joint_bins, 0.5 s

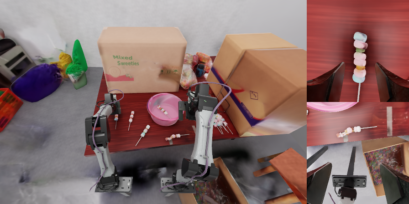R joints -12 87 110 -86 -6 -10, 282 -235 303, 47 1 -88, 0 -100 -2, 87. L joints 10 118 85 -21 0 0, 491 277 54, 59 10 -80, 18 -98 0, 54. Camera -104 -23 889, 65 -1 -76, 1 -100 2

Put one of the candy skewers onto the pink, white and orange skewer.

128 128 128 128 128 128 255 128 132 121 139 128 127 158
